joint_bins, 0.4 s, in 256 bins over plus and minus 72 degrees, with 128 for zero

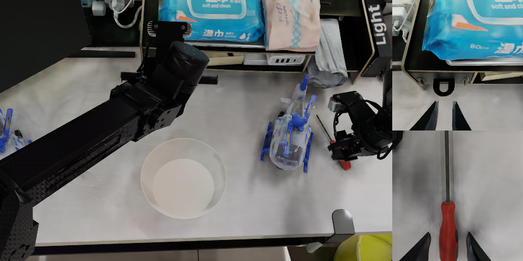R joints -16 115 78 -55 -14 -32, 353 -362 17, 2 23 -97, 28 -94 -22, 36. L joints -42 124 102 -19 -31 -23, 496 -11 138, 80 -5 -59, -7 -100 -1, 16. Camera -5 -2 849, 45 -6 -89, -4 -100 5

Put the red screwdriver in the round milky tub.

128 127 127 129 128 128 0 128 128 129 128 128 128 47
